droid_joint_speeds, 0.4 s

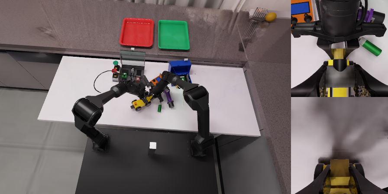R joints 29 127 -85 32 59 71, 309 2 32, -24 41 -88, -86 -51 0, 22. L joints -33 91 -54 -34 30 51, 285 41 134, 28 -48 -83, -86 -51 0, 32. Camera -179 37 995, 46 0 -89, 5 -100 2

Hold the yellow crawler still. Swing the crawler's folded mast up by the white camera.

[0.00, 0.00, 0.00, 0.00, 0.00, 0.01, 1.00, -0.03, 0.09, -0.08, -0.04, -0.03, 0.02, 0.72]
